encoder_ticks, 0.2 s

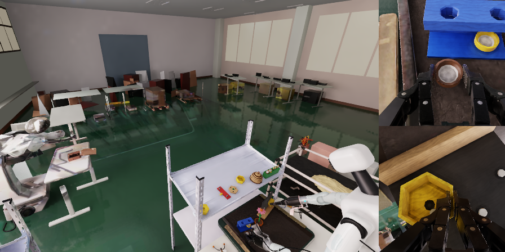R joints 51 -70 -26 30 -58 -37 -163, 563 -109 95, 66 53 -53, -25 82 51, 4. L joints -25 64 25 -65 19 -3 40, 491 253 41, 80 -11 -59, -14 -99 0, 37. Camera -117 1122 1421, 79 -45 -42, -49 -87 0
2627,1254,1754,2390,1390,1623,189,4,1761,2772,2337,1310,2268,2013,2499,37

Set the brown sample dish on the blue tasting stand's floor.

2627,1254,1754,2390,1390,1623,189,0,1758,2771,2334,1307,2272,2016,2500,0
